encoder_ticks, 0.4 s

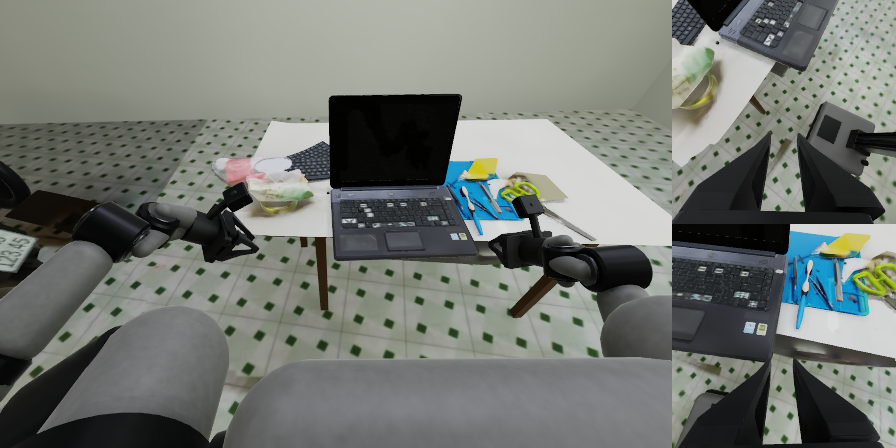R joints 27 35 30 -142 29 63 -18, 472 -319 64, 73 14 -67, 18 -98 -1, 26. L joints 29 69 38 -140 31 38 -61, 435 235 113, 30 -60 -74, -90 -44 0, 32. Torso joints 600. Base. Camera 64 59 551, 70 0 -72, 0 -100 0
2352,2450,2389,437,2380,2762,1843,26,2372,2837,2481,449,2404,2483,1350,32,600,0,0,2048

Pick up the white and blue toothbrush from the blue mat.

2352,2450,2389,436,2380,2763,1842,26,2372,2837,2481,449,2404,2483,1350,31,600,20,-1,2046
